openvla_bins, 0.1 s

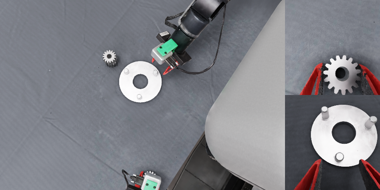R 58 -92 752, -49 56 67, -64 -75 16, 44. L 20 247 729, 22 -44 87, 94 33 -7, 42. Camera 784, 0 -20 -98

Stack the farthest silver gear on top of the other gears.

128 128 128 128 128 128 123 127 124 115 127 128 128 67
